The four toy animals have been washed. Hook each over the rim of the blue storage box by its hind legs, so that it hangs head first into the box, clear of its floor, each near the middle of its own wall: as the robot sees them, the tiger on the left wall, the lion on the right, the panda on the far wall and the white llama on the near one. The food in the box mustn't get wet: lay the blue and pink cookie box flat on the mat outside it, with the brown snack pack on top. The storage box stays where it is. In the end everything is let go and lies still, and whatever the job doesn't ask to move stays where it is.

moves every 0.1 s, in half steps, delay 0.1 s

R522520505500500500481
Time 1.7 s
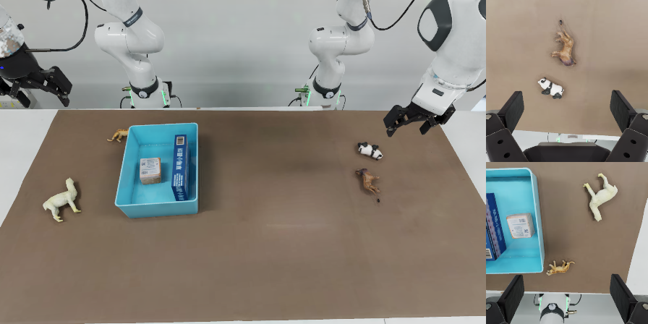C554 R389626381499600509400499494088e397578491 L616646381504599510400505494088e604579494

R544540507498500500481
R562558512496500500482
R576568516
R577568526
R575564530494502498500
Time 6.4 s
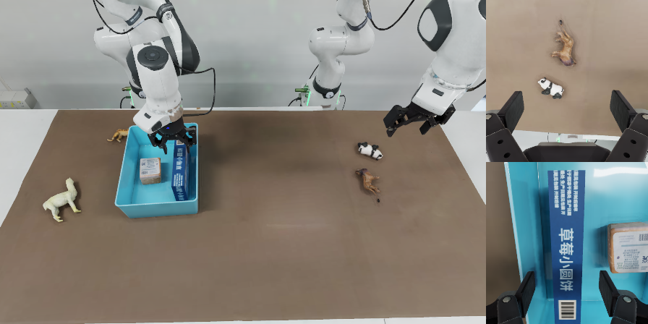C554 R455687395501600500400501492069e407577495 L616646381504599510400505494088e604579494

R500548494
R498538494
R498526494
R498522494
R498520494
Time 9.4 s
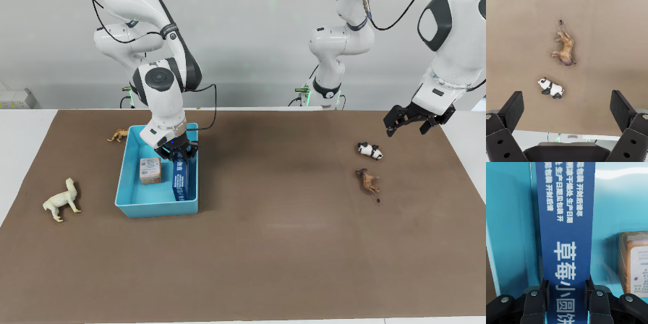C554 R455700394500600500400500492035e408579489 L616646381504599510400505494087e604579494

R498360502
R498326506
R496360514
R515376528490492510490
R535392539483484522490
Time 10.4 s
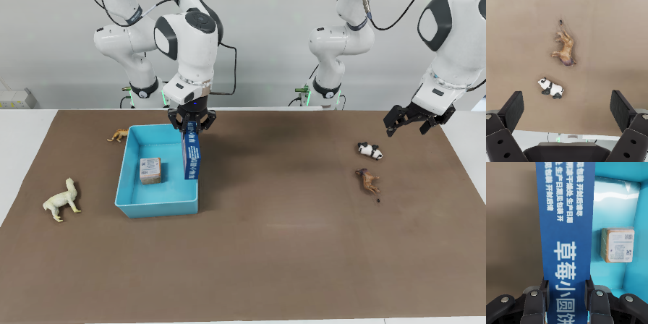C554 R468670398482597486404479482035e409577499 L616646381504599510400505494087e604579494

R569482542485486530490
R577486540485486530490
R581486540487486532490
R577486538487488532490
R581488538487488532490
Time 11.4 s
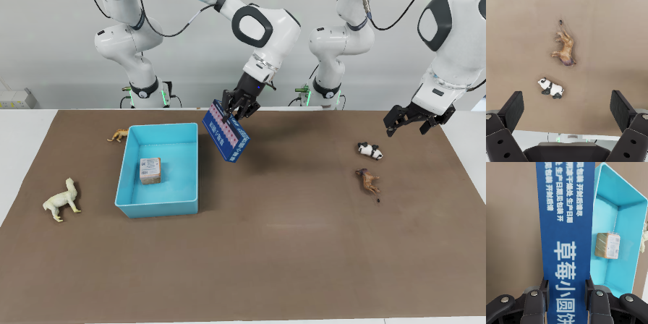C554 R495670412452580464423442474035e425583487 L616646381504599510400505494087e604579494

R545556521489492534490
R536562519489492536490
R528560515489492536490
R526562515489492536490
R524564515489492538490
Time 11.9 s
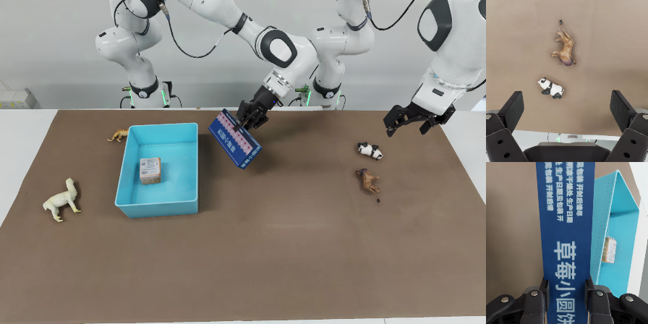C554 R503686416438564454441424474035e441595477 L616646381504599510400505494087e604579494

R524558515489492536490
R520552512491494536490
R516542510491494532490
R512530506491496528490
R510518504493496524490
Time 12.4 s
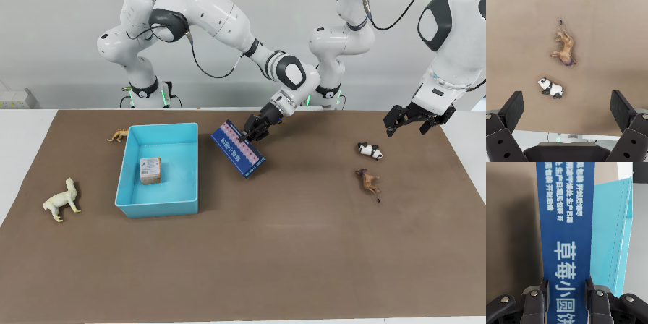C554 R506702418429548448459412475035e455610474 L616646381504599510400505494087e604579494

R508506504494498520490
R506496504496498514490
R506492506498498510490
R504494506500498508490
R504498504500498506490
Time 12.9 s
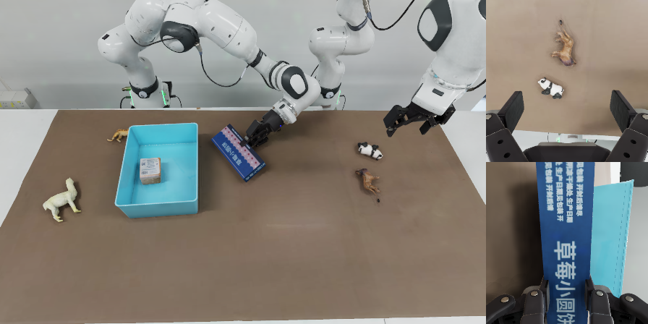C554 R507707418426540446467408478035e461617474 L616646381504599510400505494087e604579494

R504504504500498506490
R504508504500498506490
R504508504502498506490
R502508504
R502506504
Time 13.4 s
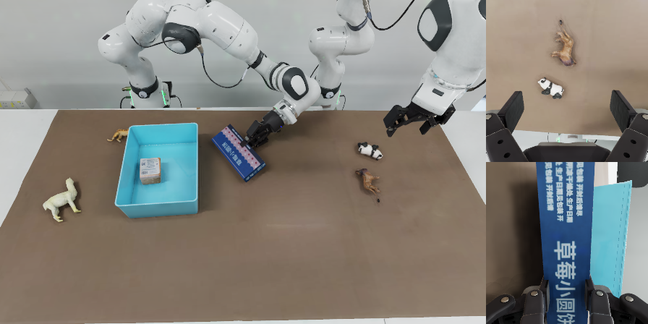C554 R507708418425538445468407479035e462619474 L616646381504599510400505494087e604579494

R502506504
R502506504
R502506504
R502506504
R502506504
R502506504
R502506504504498504520
R502506504504498504520
R502506504504498504520
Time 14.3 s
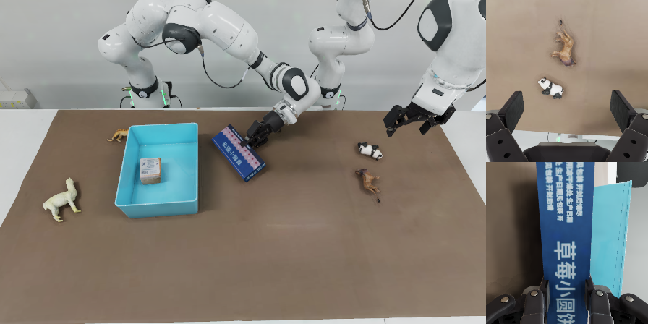C554 R507708418425538445469407479038e462619474 L616646381504599510400505494087e604579494

R502504504502498504512
R504494504
R504496504
R504496504
R502496504
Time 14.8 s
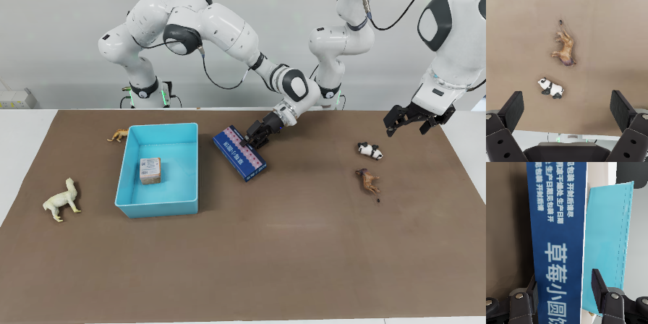C554 R507709418425537445470407478054e463620474 L616646381504599510400505494087e604579494

R502496504
R500496504
R500496502
R498496502
R498496502
R522490519
R545484535
R563478550
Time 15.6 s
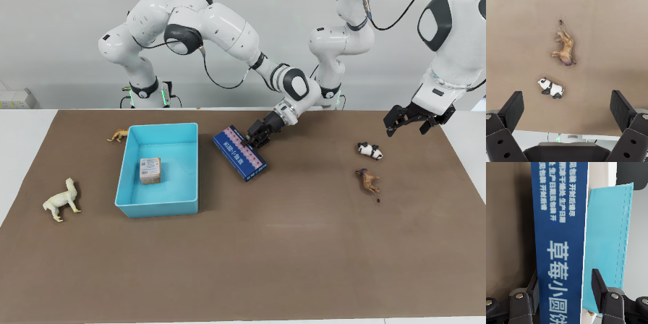C554 R509708419426537444470407478054e463620475 L616646381504599510400505494087e604579494

R557448547504506490534
R545422539508510482534
R504416510513516468532
R466416487517520460519
R433438466519522456507
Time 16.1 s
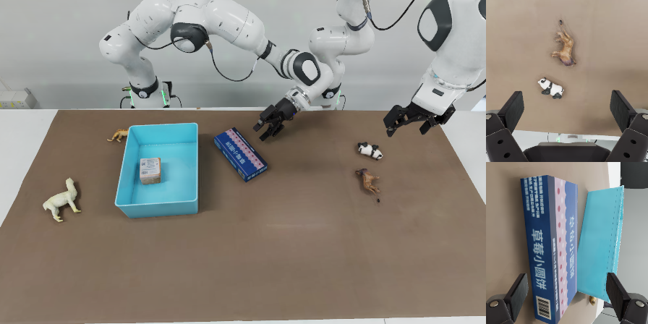C554 R519700426427542445464409478081e466621480 L616646381504599510400505494087e604579494

R407460456519520454500
R411482468513516464500
R405490476511516466500
R404496484511518466500
R420498496509514472500
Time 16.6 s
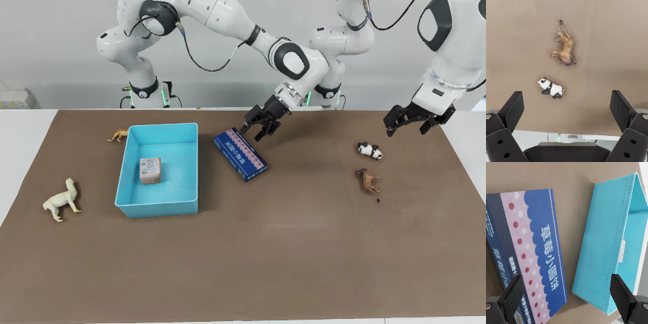C554 R509691414436566461439425473088e448603474 L616646381504599510400505494087e604579494

R414492490509518470500
R410490486511520466500
R422490492509516470500
R414488486511518470500
R410488486515518468500
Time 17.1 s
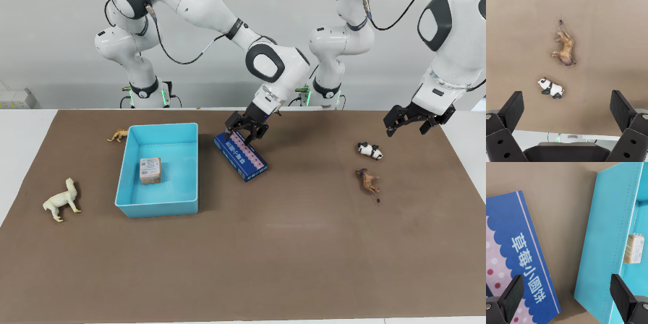C554 R498690407446580472424440475088e434593474 L616646381504599510400505494087e604579494

R424490492513516472500
R420490488513518472500
R422490490513518474500
R426492490513516474500
R442494499508512482500
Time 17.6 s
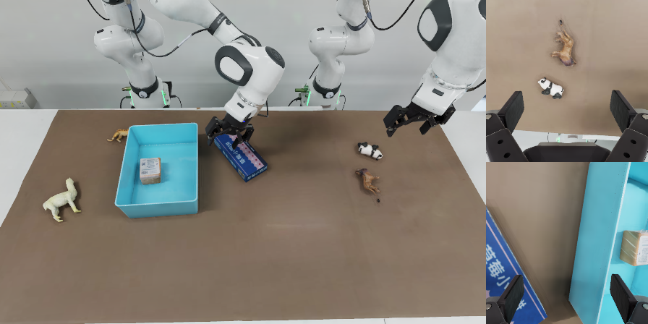C554 R488688402457589483414454478088e424587477 L616646381504599510400505494087e604579494

R450496503506512484500
R458498509506512484500
R462498509506512484500
R460498507506510486500
R462496507506510488500
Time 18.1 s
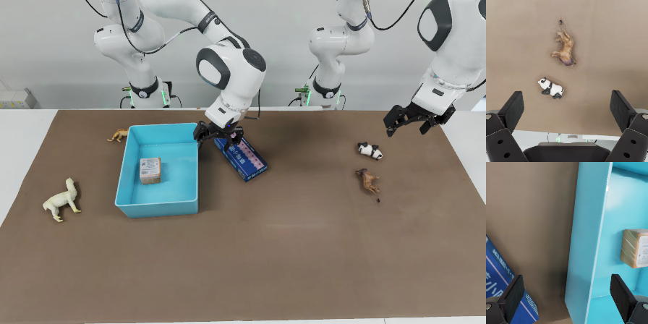C554 R481687398465593490409464482088e420584478 L616646381504599510400505494087e604579494

R466498509504508488500
R468498509504508488500
R468498509504508488500
R470498511504508490500
R474498515502506492500
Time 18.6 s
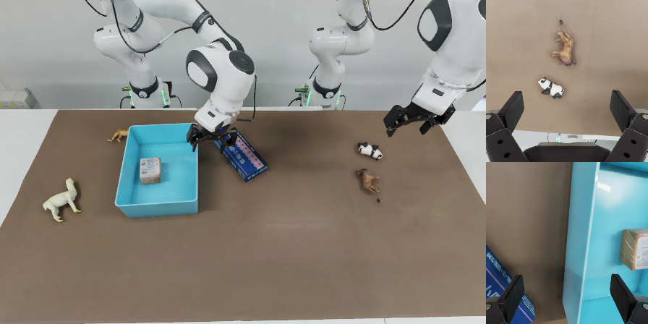C554 R477687395470595495406470484088e418584479 L616646381504599510400505494087e604579494

R480498517502506494500
R484500520500504496500
R483500522500504496500
R483500522500504496500
R484500520
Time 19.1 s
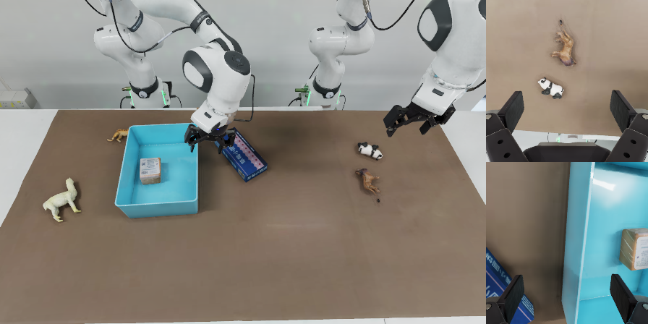C554 R476687395472596496405471485088e417583480 L616646381504599510400505494087e604579494

R486500514
R492500510
R500502504
R504504500
R506504498
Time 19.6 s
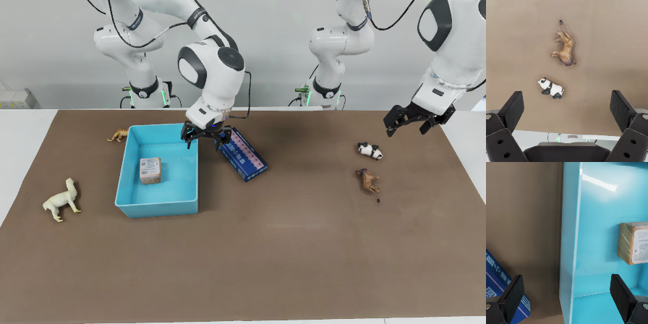C554 R473686397472596496405472486088e415582483 L616646381504599510400505494087e604579494

R504504496
R504502496
R504502496
R504502496
R504502496
R504502496
R504502496
R504502496
R504502496
R504500496
R504498496
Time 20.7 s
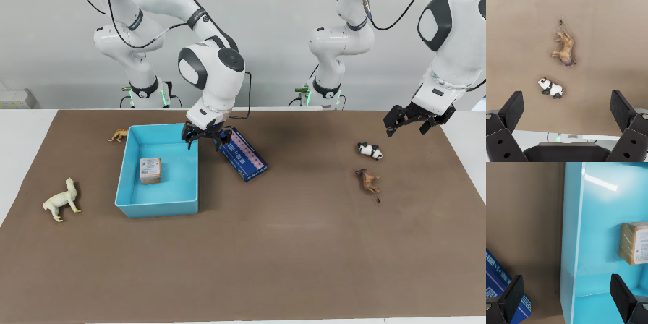C554 R474687398473596496405472486088e415582483 L616646381504599510400505494087e604579494

hold
hold
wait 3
R468502499
R438504496500502500500
R414506494
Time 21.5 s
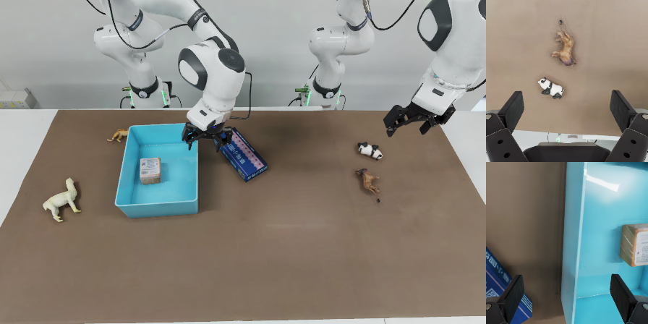C554 R474687397473596496405473486088e415582482 L616646381504599510400505494087e604579494

R396508495
R390506501498502500500
R394502507
R396500509496502500500
R396500509
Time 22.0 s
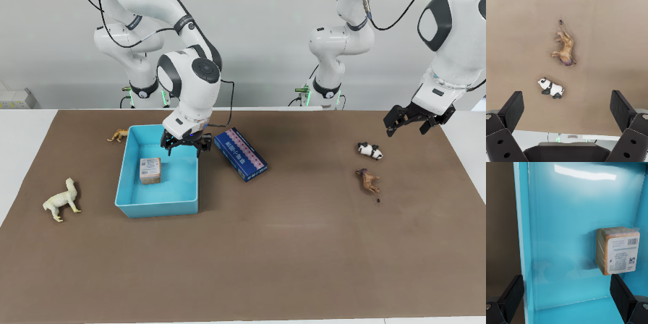C554 R457689393472596499405472487088e412581484 L616646381504599510400505494087e604579494

R398500509496502498500
R400512509496504498500
R402524510496504498500
R412530512496502498500
R428550512
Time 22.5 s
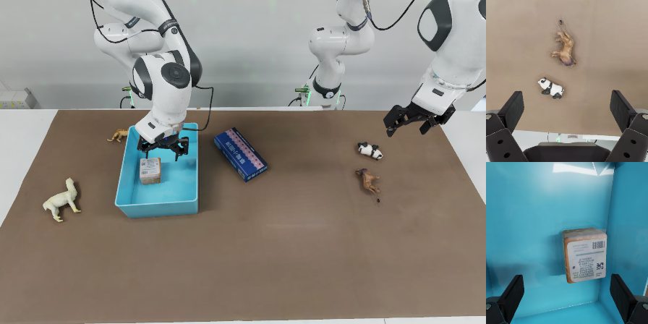C554 R439692391472596499405472489088e408579488 L616646381504599510400505494087e604579494

R444564513
R456568513494500500500
R468556509494498502500
R472552503494498504500
R474546499494498504500
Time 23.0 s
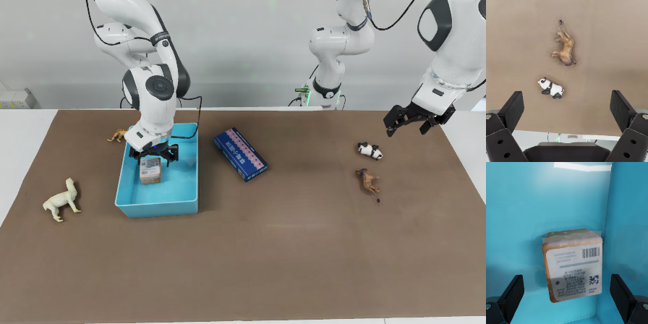C554 R432703392474597500404474489088e407579487 L616646381504599510400505494087e604579494

R476542497494500504500
R476538497494500504500
R478528497494500504500
R480524499494500504500
R480522499494500504500
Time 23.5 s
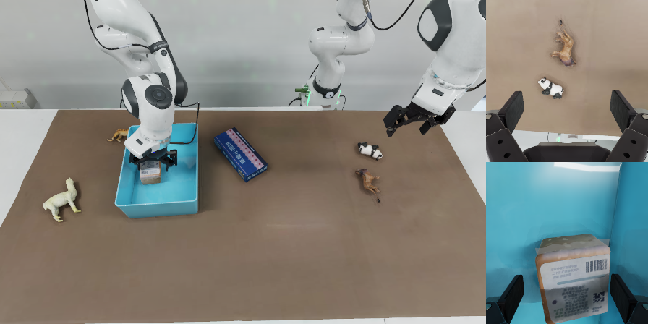C554 R430709392474597500404475488088e407580483 L616646381504599510400505494087e604579494

R480522499492502504500
R480522499492502504500
R480524501494502504500
R482518502494500504500
R484514502494500504500
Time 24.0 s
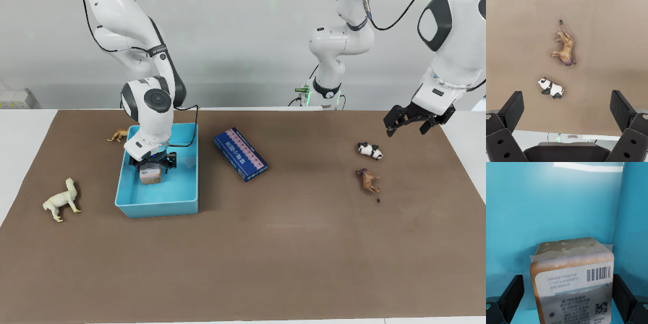C554 R429712392475597500404475489088e407581481 L616646381504599510400505494087e604579494

R486508500494500506500
R486506500494500506500
R486504500494500504460
R488504502494500504460
R490504502494500504460
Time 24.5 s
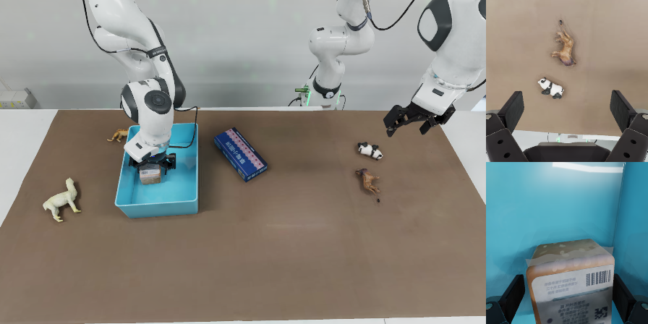C554 R428713392474596499404474489079e407581481 L616646381504599510400505494087e604579494

R494504506496500502460
R494506508498500502460
R494506510498500502460
R494506510498500502460
R494506510
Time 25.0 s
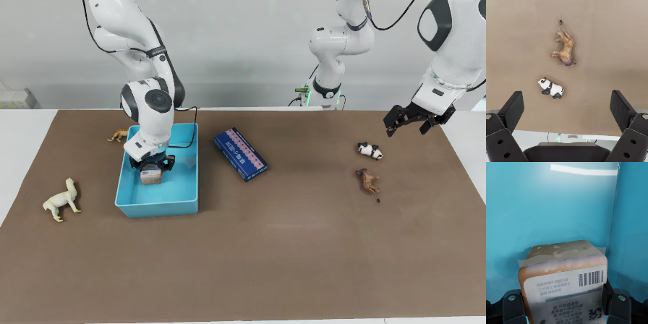C554 R428713391473596497404473489063e406581481 L616646381504599510400505494087e604579494

R496506510
R496506510
R496506510
R496506510
R496506510
R496506510
R496506510
R496506510
R496506510
R496506510
R496506510
R508460510
R522414513
R534370515500496500490
R548334515502494498490
R542364517502492498490
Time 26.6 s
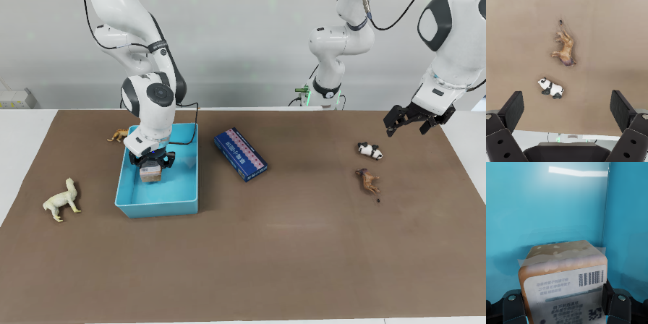C554 R429705391472596496405471490063e407580485 L616646381504599510400505494087e604579494

R551368521502486496490
R561374528504482496490
R579400534506480494490
R595424538506480494490
R603448545508482494490
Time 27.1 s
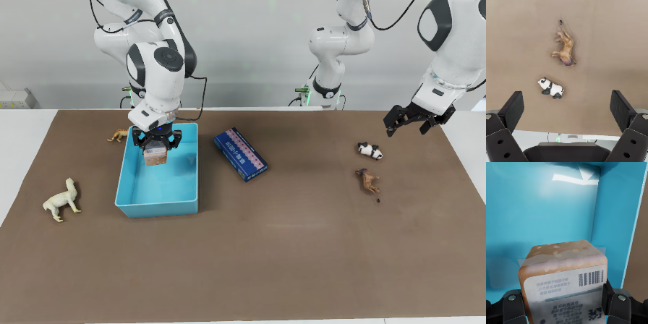C554 R438684392471596492406470482063e407577497 L616646381504599510400505494087e604579494

R579468538508486496490
R579476538508488496490
R583480538508488494490
R595484540508488494490
R583486536508490494490
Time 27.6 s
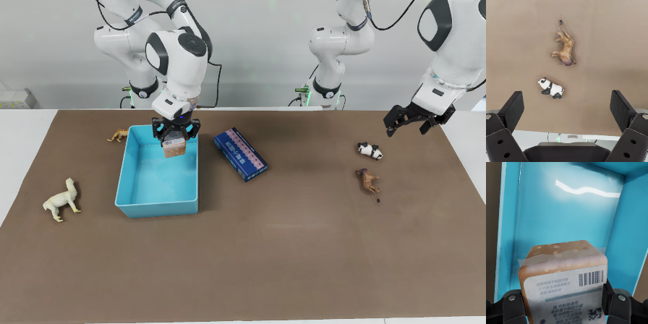C554 R452680397472596489408471473063e409577499 L616646381504599510400505494087e604579494

R587488536508490496490
R591488536508490496490
R603490539508488496490
R585490532508492496490
R587490532508492496490
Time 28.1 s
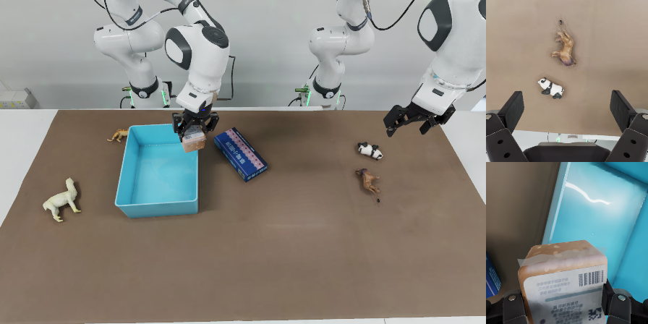C554 R465680402474596487411471466063e411577498 L616646381504599510400505494087e604579494

R589488532506490498490
R599488536506488498490
R581488530506492500490
R581494530506490500490
R583500526504488502490
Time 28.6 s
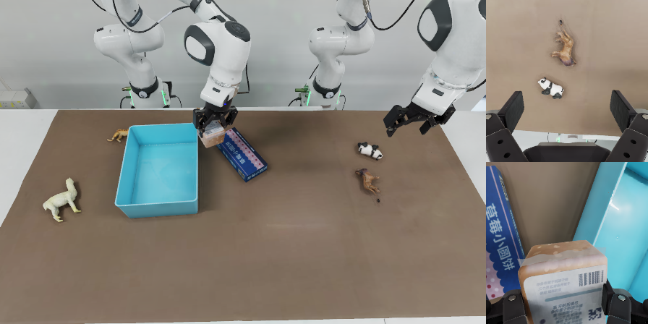C554 R481680408476596487413473459063e414578495 L616646381504599510400505494087e604579494

R591504528504486502490
R575502522504490502490
R568520520504490502490
R562538516502488504490
R564554518502486504490
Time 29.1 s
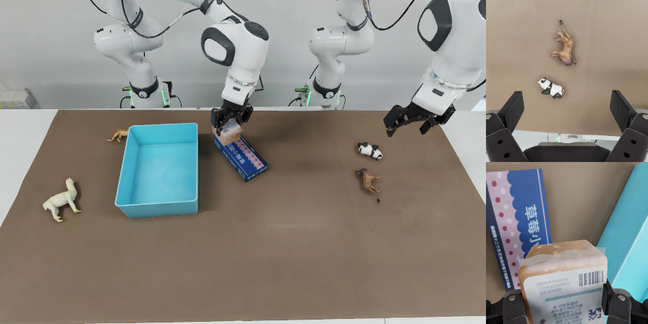C554 R494683413477596486416473452063e418580489 L616646381504599510400505494087e604579494

R556544513502490502490
R550546509502490500490
R540542503500490500490
R534540501500490500490
R530536503500492500490
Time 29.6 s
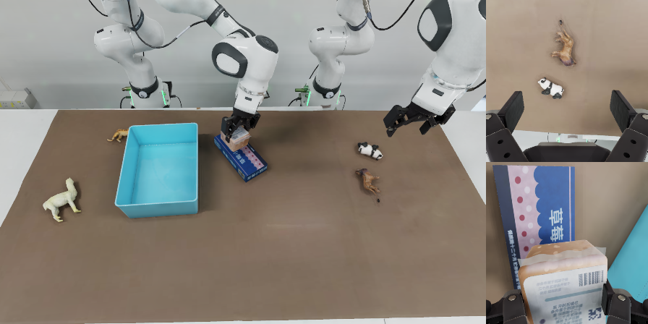C554 R500694415477596485420473446063e422583483 L616646381504599510400505494087e604579494

R526530505500492500490
R520516504
R516512502
R512508502
R510510500
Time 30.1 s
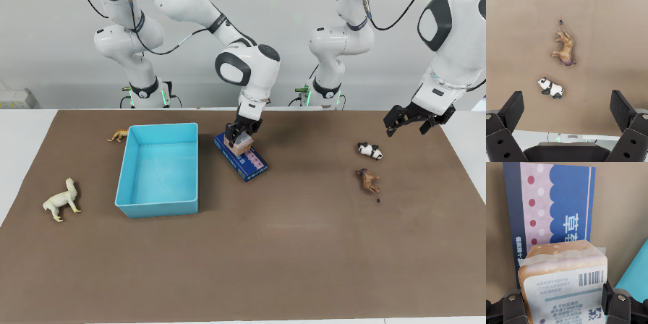C554 R503701416478596485422473443062e424585479 L616646381504599510400505494087e604579494

R508512502
R508514502
R508516502
R506510502
R506504502
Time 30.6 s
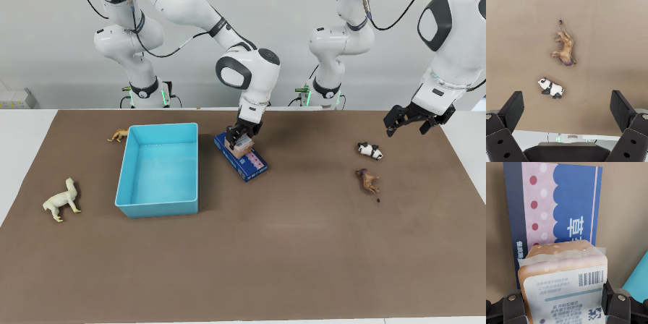C554 R503704416478596485422473443062e425586478 L616646381504599510400505494087e604579494

R504500502
R504498502
R504498502
R504498502
R504498502
R504498502
R504498502
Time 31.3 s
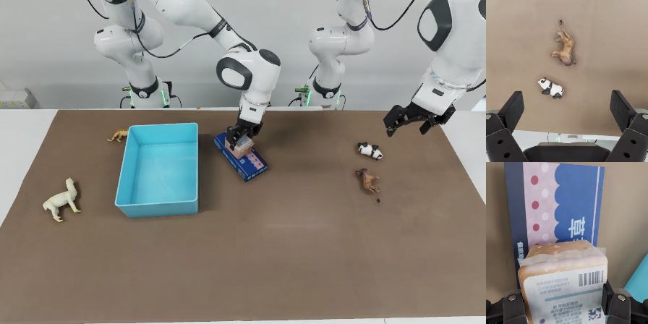C554 R504704416478596484422473443062e425587478 L616646381504599510400505494087e604579494

hold
hold
hold
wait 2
R500498500500502500523 L508526514498488500475
R500498500500502500523 L515550528496476500475
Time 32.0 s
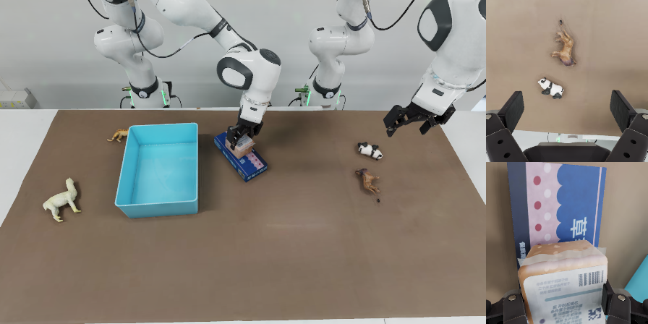C554 R504704416478596484423472443062e425587478 L616646381504599510400505493087e604579494

R500498500500500500523 L521566537494470500476
R500498498500500500515 L523576549494466500492
L522576561492464500500
L518568560490466500500
R502470504 L518566562490466500500
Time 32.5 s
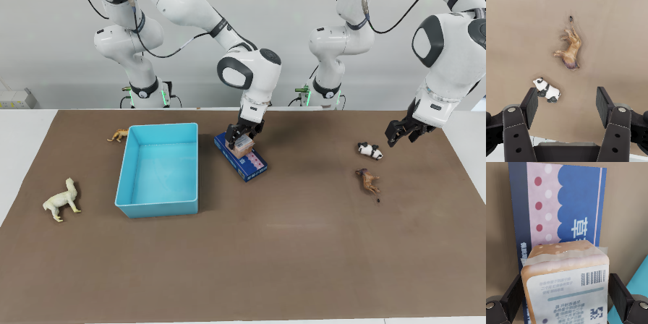C554 R504704416478596484422473443085e425586478 L620658385504599510403506476063e605579497

R508440508500502498500 L516564562490464500500
R510414514 L518566560490464502500
R505426520 L511548548492474502500
R477432521506504494500 L513548548492472502500
R452440517508504488500 L513552548492470502500
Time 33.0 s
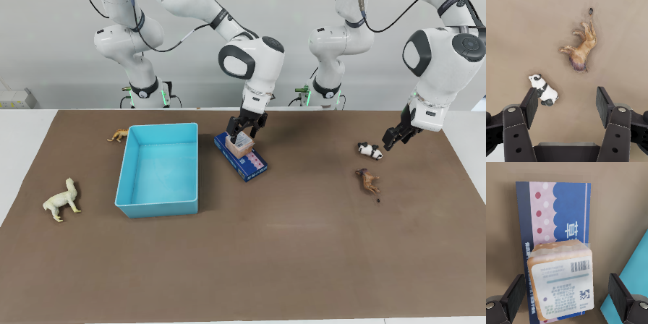C554 R506695415479596481421472445085e424585481 L624670392503600507409506459063e605577504

R428442510508506486500 L515560550490466502500
R404450504506508484500 L517566554490464502500
R394460501504508482500 L517568556490462504500
R388470503502508482500 L515566556490462504500
R414484508502504486500 L509544544492472504500
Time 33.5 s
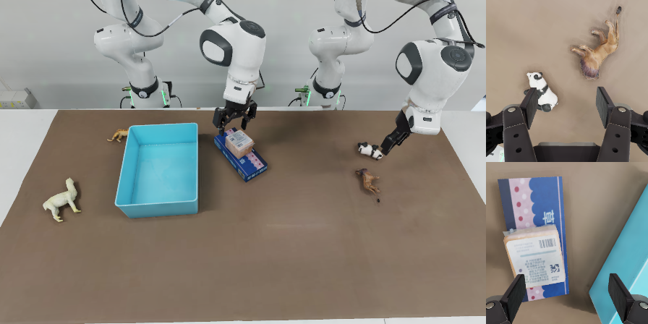C554 R496683414487598485416481450085e416579493 L628683399502600505420505440063e605577507

R416486508502504486500 L507544544492472504500
R416486508502506486500 L507546544490470504500
R406484504504506482500 L511556548490466504500
R424488504502504486500 L507542542492472504500
R420486502502504486500 L499522530492482504500
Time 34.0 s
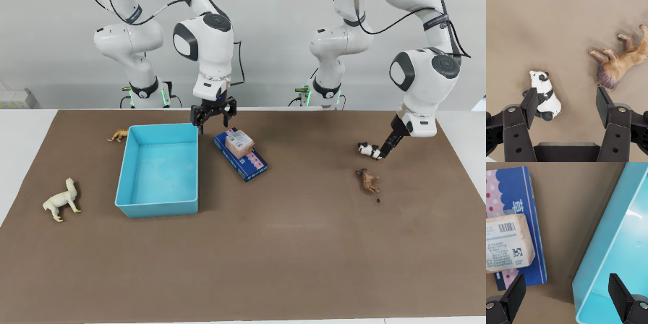C554 R481679412494599486412489454085e409576505 L632695406502600503431504428063e605577509

R420484504502506484500 L494502518494488504500
R410482502502506482500 L492492510494492504500
R428486504502504484500 L492488510494494504500
R424484504502506484500 L492490510494494504500
R424484506502506484500 L494492510494496504500
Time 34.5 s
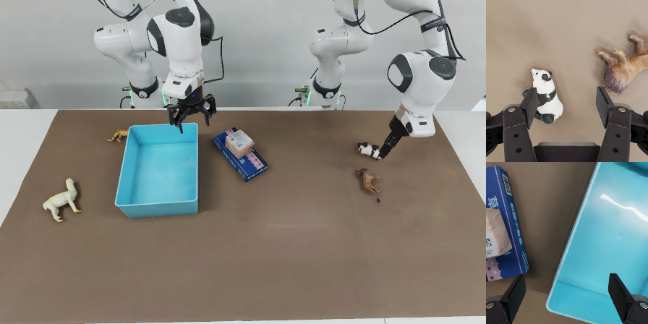C554 R467675409502599488409496458085e404576513 L632697407501600502435502424063e605577510

R414480502502506482500 L496496510
R432486504502504484500 L498498506
R428484506502506484500
R426484508504506484500
R416480506504506482500 L502502496
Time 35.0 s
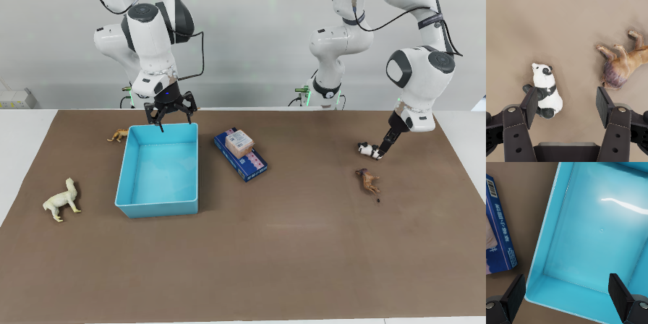C554 R453671407509599488407504463085e400576520 L631696409500600499436499423063e605576513

R434486508504504484500 L502502496
R432484510506504484500 L502504496
R430482510506504484500 L502504496
R420480508506506482500 L502504496
R440484508504504484500 L502504496
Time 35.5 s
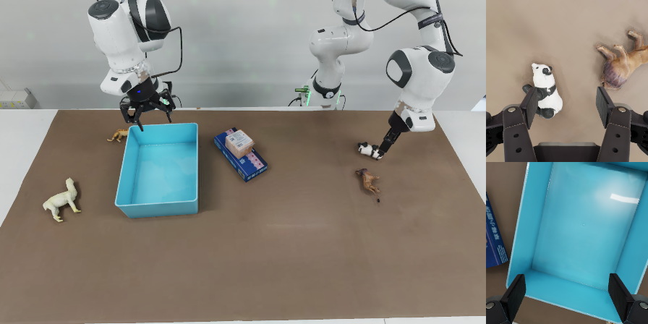C554 R439668404516598489406512468085e396577523 L631696409500600499436499423063e605576513

R438482508504504482500 L502504496
R436480508506504482500 L502504496
R426476506506506480500 L502502496
R444478505506504482500 L500502496
R442472501506504482500 L500500496
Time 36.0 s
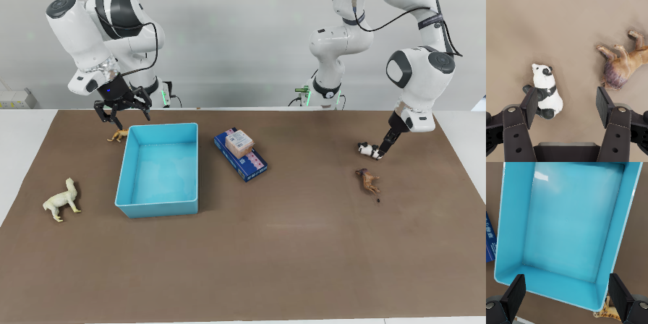C554 R424665403524597491406520473085e394577525 L632696409500600499436499423063e605576513

R440470498506504482500 L500500496
R430466494506504480500 L500498496
R448474495504502482500 L500498496
R446474493504502482500 L500498496
R442476489506502482500
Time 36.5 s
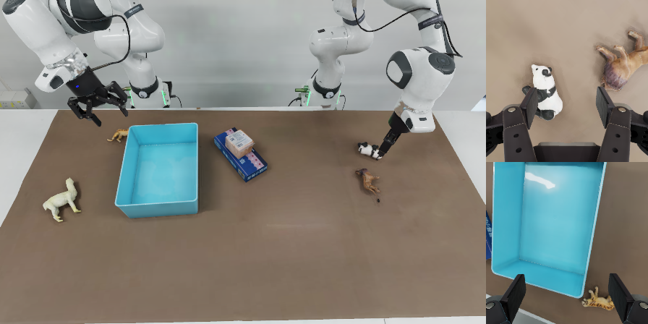C554 R410660402531595492407529478085e392577525 L632696409500600499436499423063e605576513

R436476486508504480500
R446480485506502482500
R452484483506502484500
R462486483506500486500
R468488483506500486500
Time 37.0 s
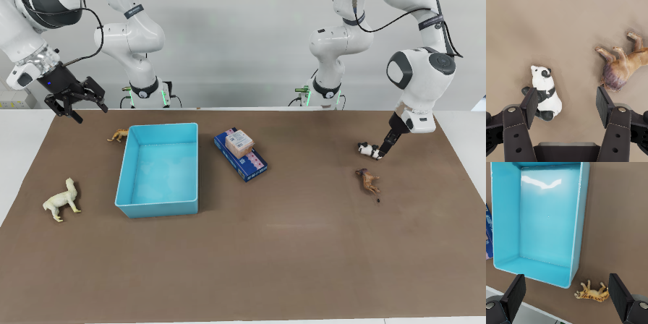C554 R398656401537592493408536483085e391577523 L632696408500600499436499423063e605576512

R472488485506500486500
R476490485504500488500
R482490488504498488500
R486492490502498490500
R488492490502498490500
